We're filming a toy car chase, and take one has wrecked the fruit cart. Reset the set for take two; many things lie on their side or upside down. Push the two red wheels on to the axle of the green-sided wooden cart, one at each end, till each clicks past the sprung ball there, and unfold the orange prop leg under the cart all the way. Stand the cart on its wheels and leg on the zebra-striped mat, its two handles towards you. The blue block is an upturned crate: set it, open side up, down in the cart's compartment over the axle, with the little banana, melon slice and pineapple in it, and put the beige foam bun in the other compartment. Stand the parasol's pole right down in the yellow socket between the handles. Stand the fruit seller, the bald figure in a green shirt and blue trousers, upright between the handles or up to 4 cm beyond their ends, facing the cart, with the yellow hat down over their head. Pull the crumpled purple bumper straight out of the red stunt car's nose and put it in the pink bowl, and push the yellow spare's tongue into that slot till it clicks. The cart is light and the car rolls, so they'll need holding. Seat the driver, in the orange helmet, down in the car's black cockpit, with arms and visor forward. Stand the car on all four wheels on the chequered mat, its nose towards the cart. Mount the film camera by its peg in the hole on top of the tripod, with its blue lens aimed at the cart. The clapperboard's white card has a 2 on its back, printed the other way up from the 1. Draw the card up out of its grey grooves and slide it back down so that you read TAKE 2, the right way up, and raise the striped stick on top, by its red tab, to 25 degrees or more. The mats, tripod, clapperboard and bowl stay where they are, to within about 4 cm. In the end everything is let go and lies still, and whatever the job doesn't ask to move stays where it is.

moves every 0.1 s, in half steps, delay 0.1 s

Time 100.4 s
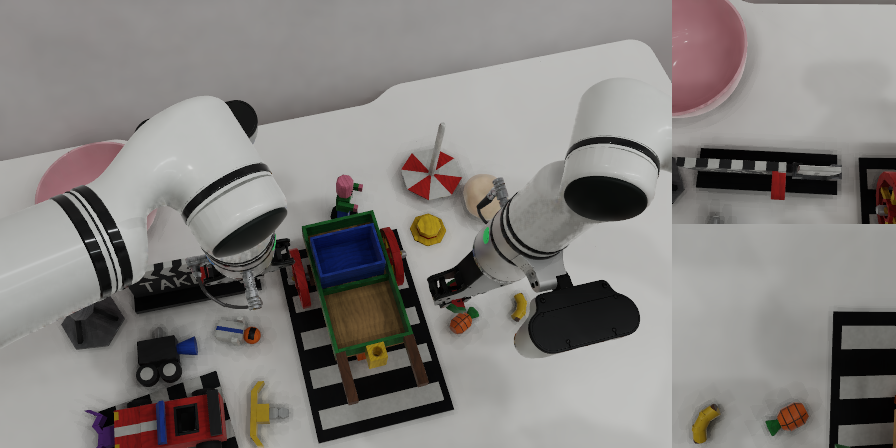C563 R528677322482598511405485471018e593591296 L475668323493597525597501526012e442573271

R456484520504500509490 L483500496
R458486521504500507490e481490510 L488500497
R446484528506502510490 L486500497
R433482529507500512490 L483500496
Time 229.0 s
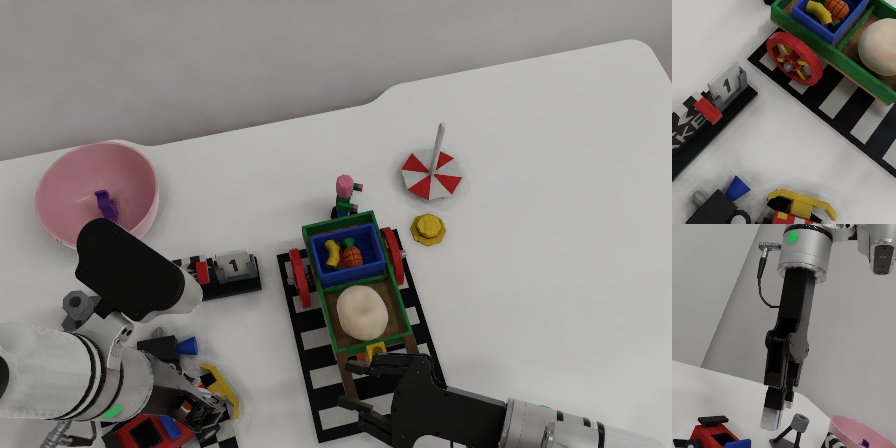C563 R502663293405511531523455587027e610615246 L464669290521597514577493436031e414588236

L442520486489524528490
L465510491494514517490
L471514493495512511490
L469520490493514513490
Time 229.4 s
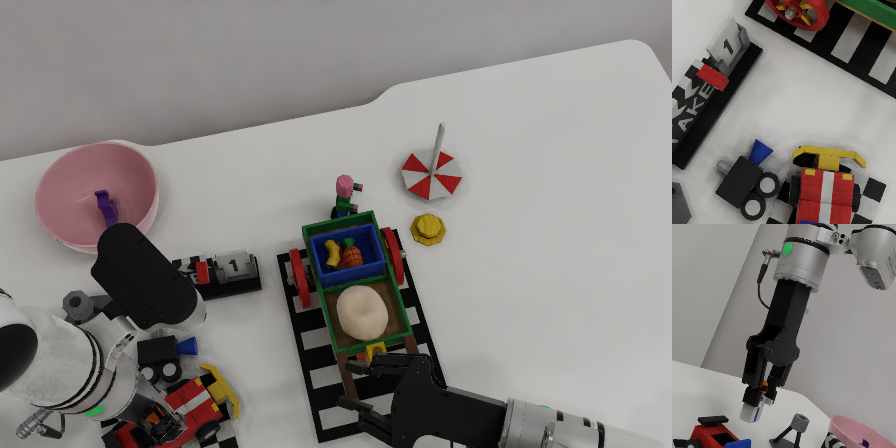C563 R502663293405511531523455587027e610615246 L456673288509599507567499426031e415585241

L469520490493510513490
L481514493496508509490
L487514495496506507490
L491514496497504503490
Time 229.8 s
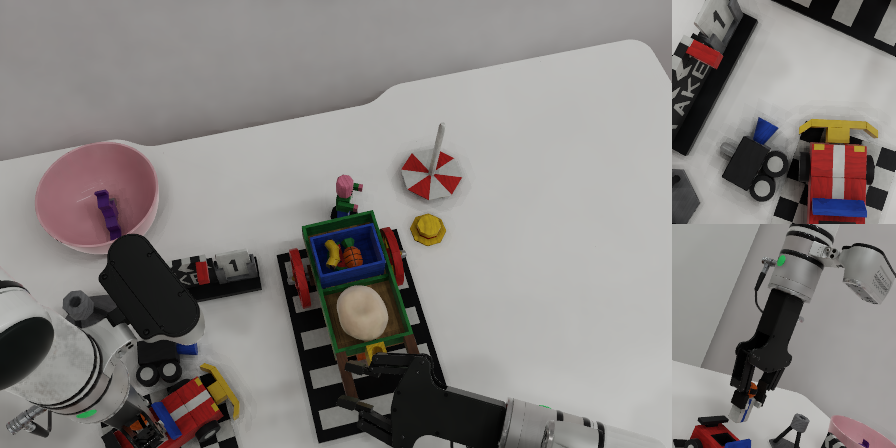C563 R502663293405511531523455587027e610615246 L452676287502600504563501422031e416585243

L491514496497504503490
L490514498
L493514496497504503490
L492514498
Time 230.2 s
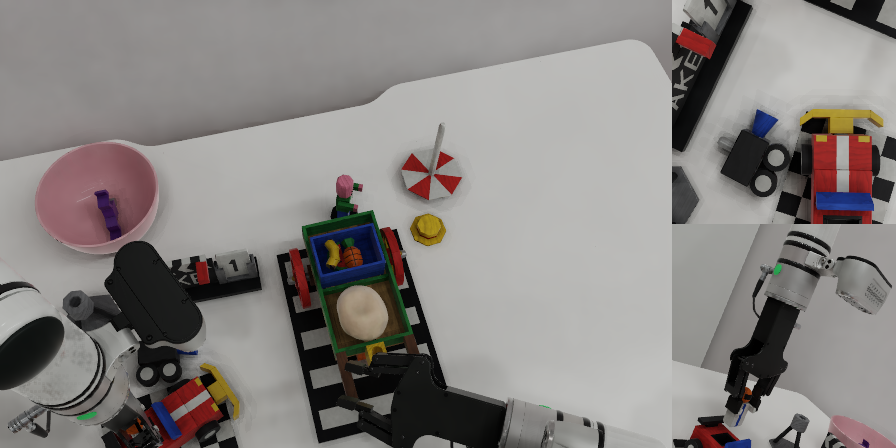C563 R502663293405511531523455587027e610615246 L450679286500600502560502420031e417586244

L497508497
hold
hold
hold
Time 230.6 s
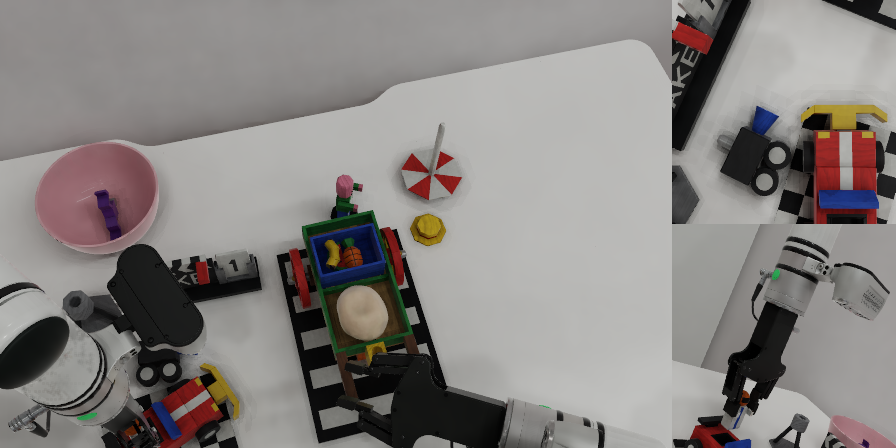C563 R502663293405511531523455587027e610615246 L449680286499600501560501420031e418586244

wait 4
L500506502
L499512504499500496490
L500514502
L500514500
L502512500
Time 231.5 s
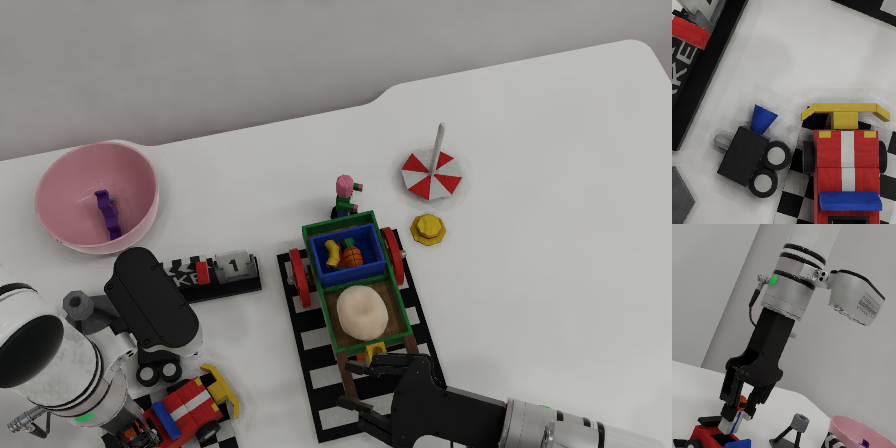C563 R502663293405511531523455587027e610615246 L449682286501600501560500420031e418587244

L500512500
L500514502
L500512500
L500512500
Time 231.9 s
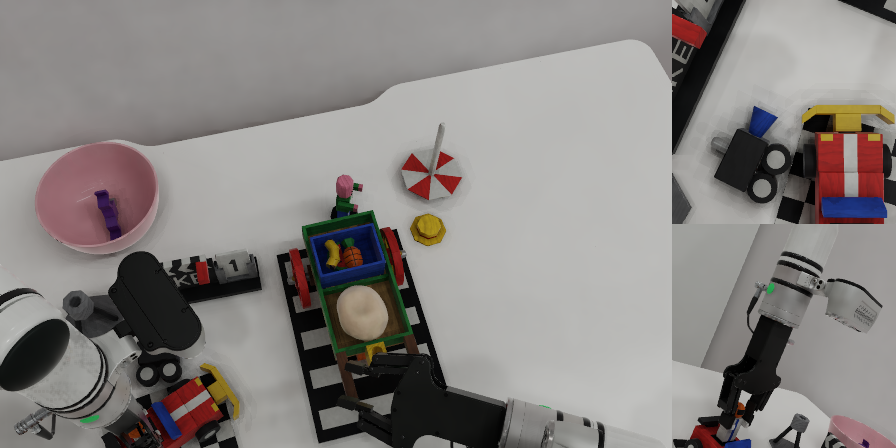C563 R502663293405511531523455587027e610615246 L449685286501600501560500420031e419588244

L500514500
L500514500
L500514500
L500514500
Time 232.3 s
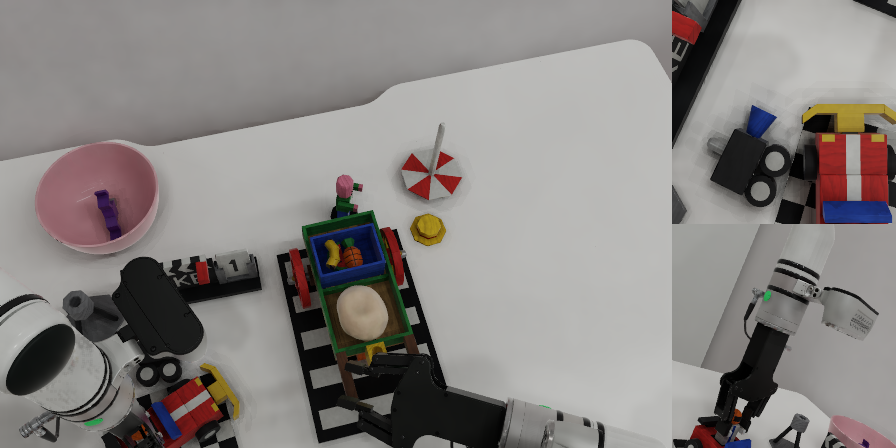C563 R502663293405511531523455587027e610615246 L449687286501600501560500420031e419590243

L500512500
L500506500
hold
hold
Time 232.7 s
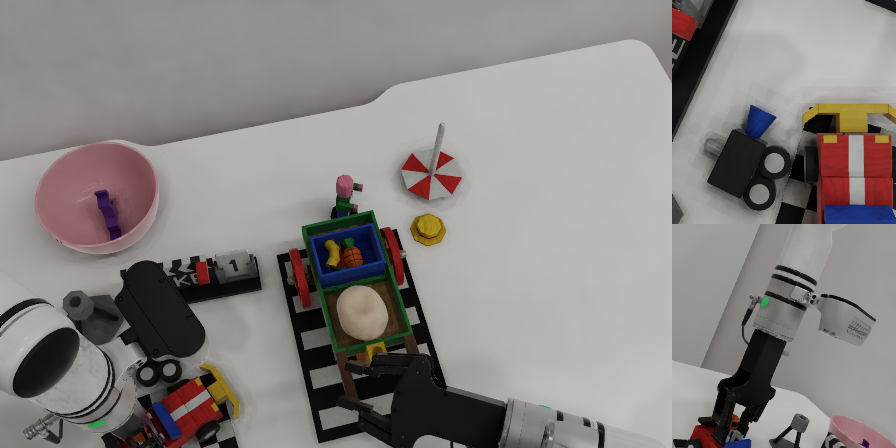C563 R502663293405511531523455587027e610615246 L449689286501600501560500420031e420590243

hold
L500500500500500500514
L500500500500500500513
L500500500500500500511
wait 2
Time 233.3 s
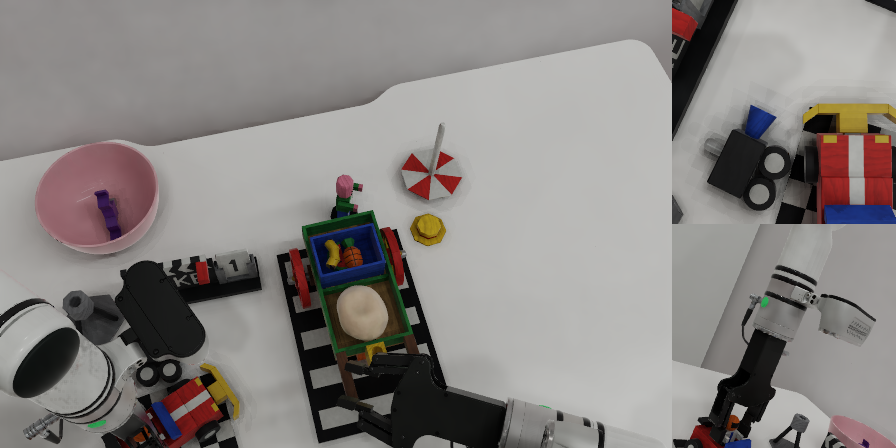C563 R502663293405511531523455587027e610615246 L449689286501600501560500420042e419590243

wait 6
L500476500
L498452500
L503446513508492502500
L509454521514486503500
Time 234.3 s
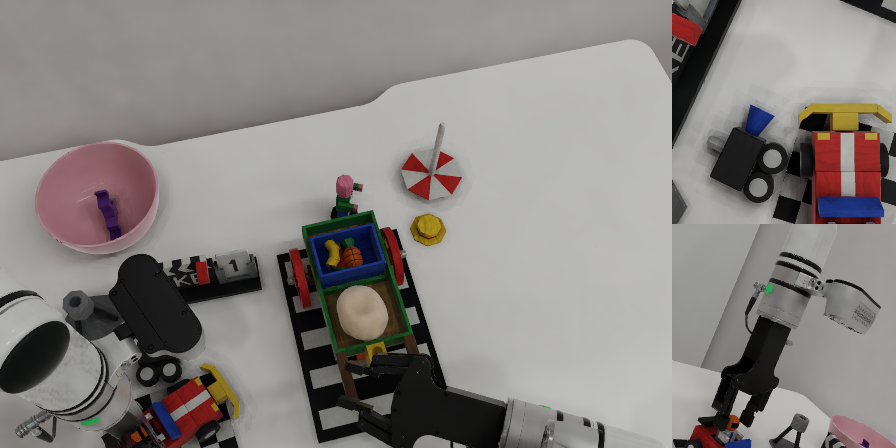C563 R502663293405511531523455587027e610615246 L449683286501600501562500421042e418588243

L520474528520482503500
L521492532524476502500
L528500529523474499500
L530500528523474499500
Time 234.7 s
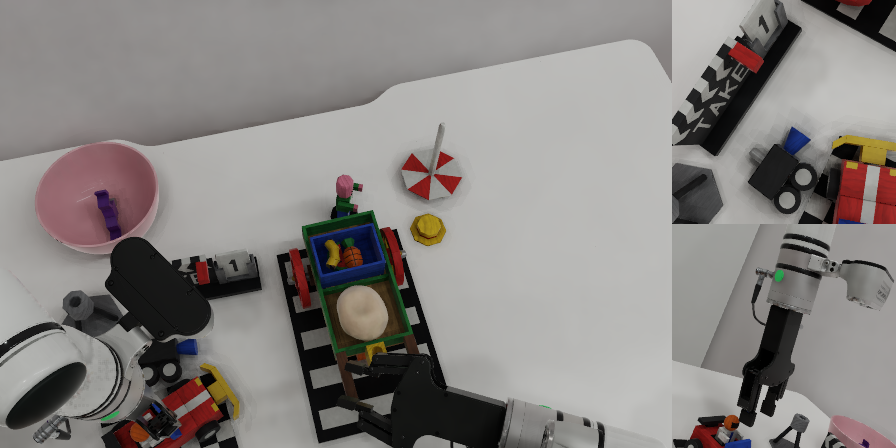C563 R502663293405511531523455587027e610615246 L453679292498599516574512434042e418589241

L530500530525476500500
L528504527525476498500
L523504524524476496500
L521504524524476496500
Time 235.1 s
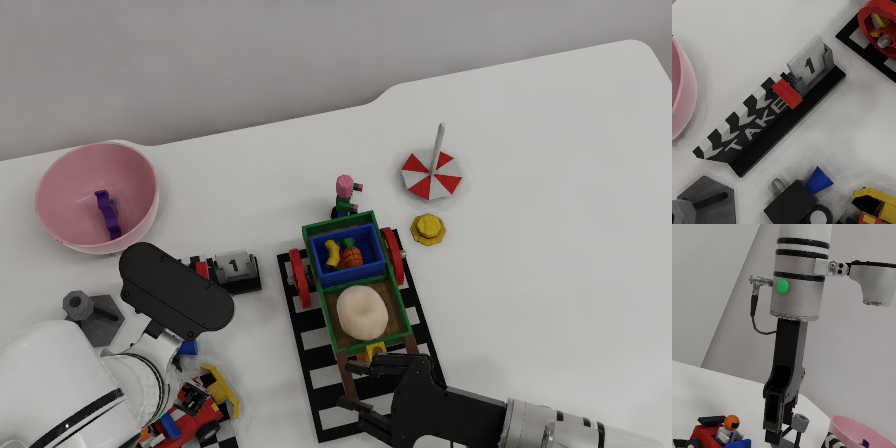C563 R502663293405511531523455587027e610615246 L458679300494593535587523455042e422598238

L519506525524476494500
L517506525524476494500
L515506524525476492500
L517506525527478490500
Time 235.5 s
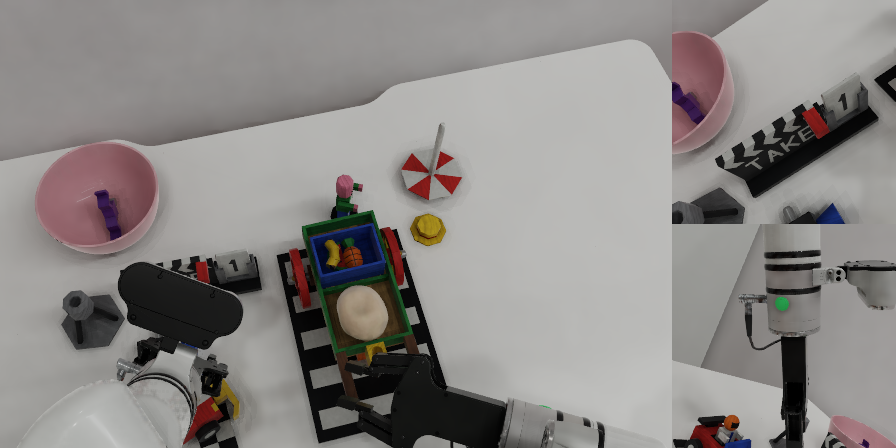C563 R502663293405511531523455587027e610615246 L460680305490587549593525474042e427605233

L513510524525478490500
L511510521525478490500
L507510522526478488500e540536446
L505512520526480486500e540532444
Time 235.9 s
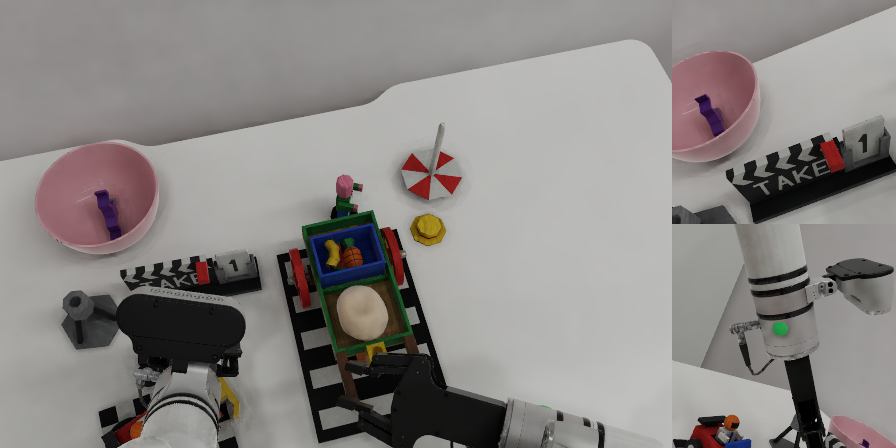C563 R502663293405511531523455587027e610615246 L463681311487577563598521495042e433612224

L500514518526480486500
L500512516521484489500
L502510511515488491500
L502506511514490493500
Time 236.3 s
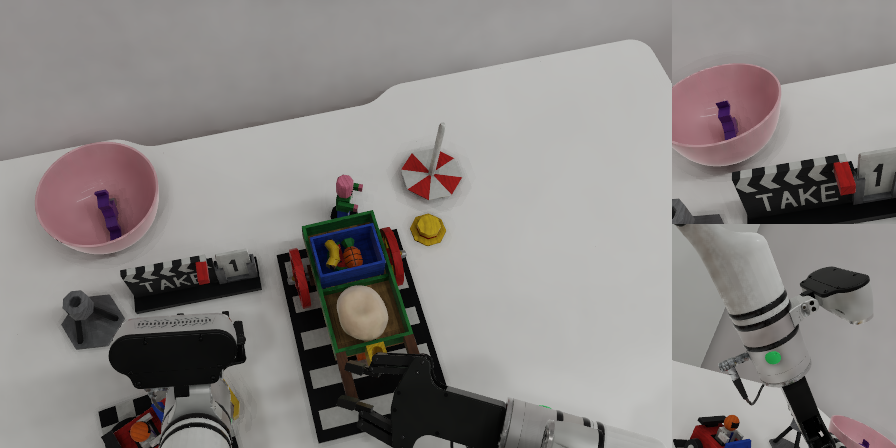C563 R502663293405511531523455587027e610615246 L463683315485565574599510511042e441617215

L499506512515490491500
L499508512515490491500e510504494
L496506507509494496500e497498505
L501504506507498498500
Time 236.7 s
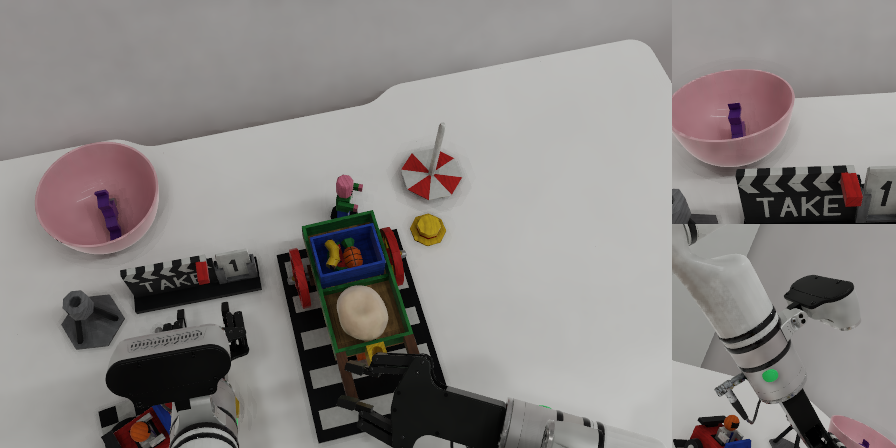C563 R502663293405511531523455587027e610615246 L463684317483559579598503519042e444619213

L500502510512496495500
L499504506507498498500
L498502500
hold
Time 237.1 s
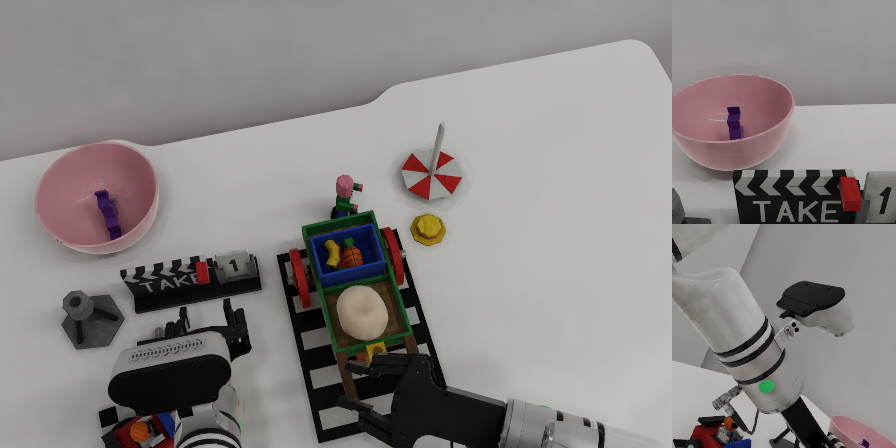C563 R502663293405511531523455587027e610615246 L463684318483556581598501520042e445619212

hold
hold
hold
L498500501500498500463
L498500501500498500463
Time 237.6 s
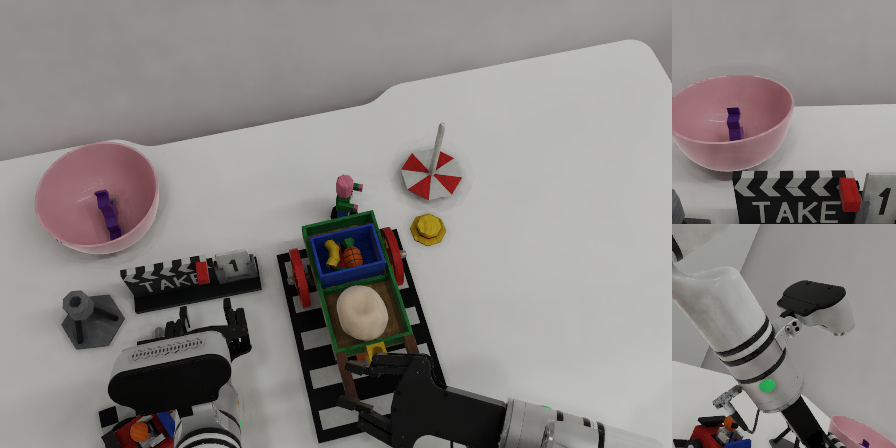C563 R502663293405511531523455587027e610615246 L463684318483556581598501520036e445619212

L500500500500500498476
L502500500500500500495
hold
hold
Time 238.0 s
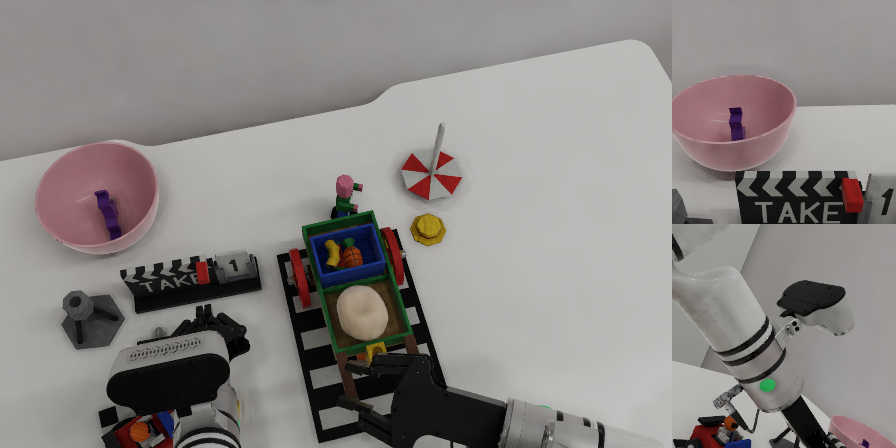C563 R502663293405511531523455587027e610615246 L463684318482556581598500521003e446619213

hold
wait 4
L496514517
L491526535
L491528545500500498500
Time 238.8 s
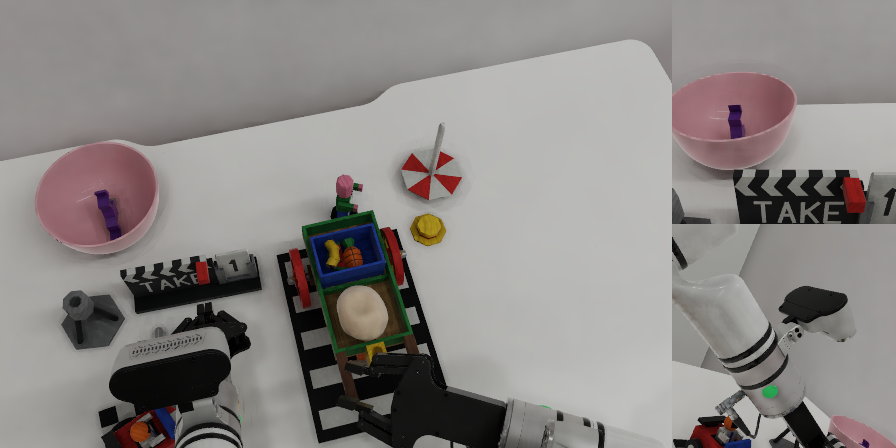C563 R502663293405511531523455587027e610615246 L462686320482556581598500521003e446619215

L493526544
L492504531e488492542
L493482521e474486531
L487464509
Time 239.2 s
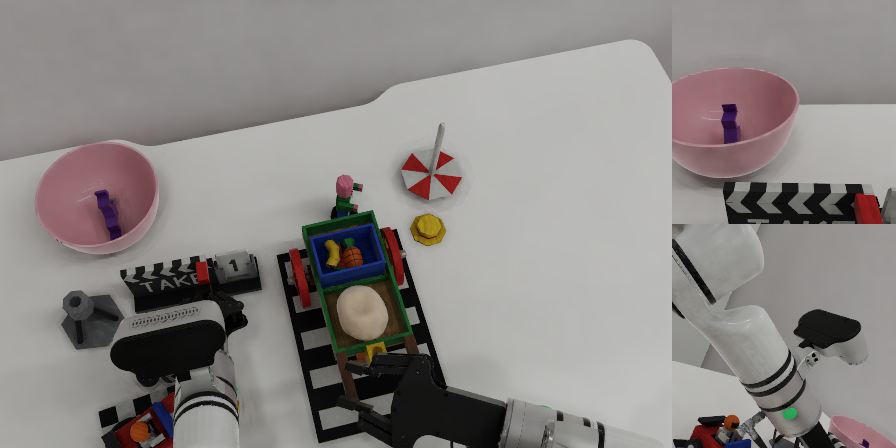C563 R502663293405511531523455587027e610615246 L460689327483556581598499522003e446619222

L485456501
L481454495
L475456494
L471460493
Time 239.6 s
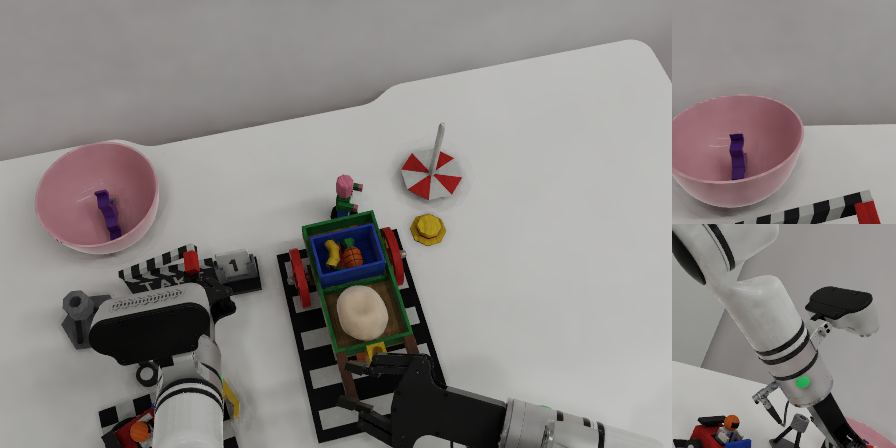C563 R502663293405511531523455587027e610615246 L458681328483556581598500520003e440616222

L470464495
L481480495
L488492497
L496500499
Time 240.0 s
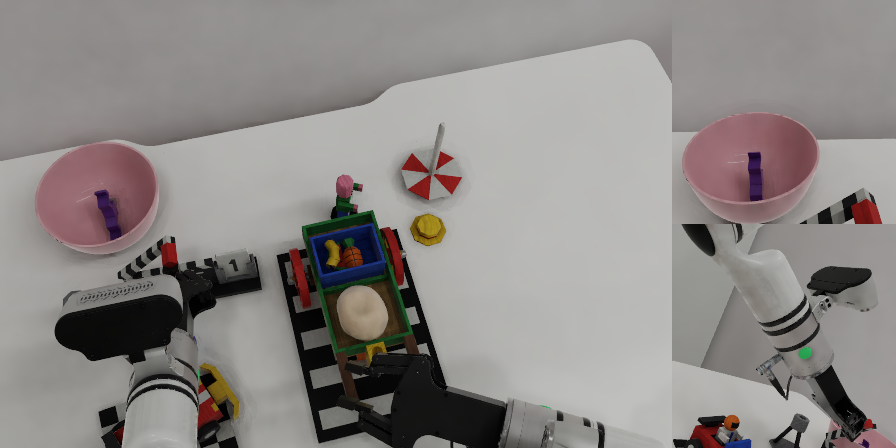C563 R502663293405511531523455587027e610615246 L454675327483556581598499521003e435614221

L496500499
hold
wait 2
L500494484500500502540
L506490468500500502540
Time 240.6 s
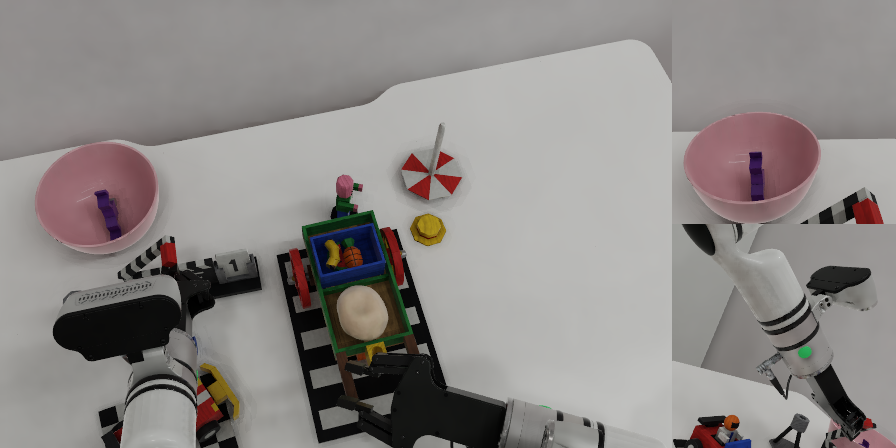C563 R502663293405511531523455587027e610615246 L454675327483556581598500521008e435614220

L524488461496500501532
L539486460494500499513
L552496480493500496500
L550508498493500496500
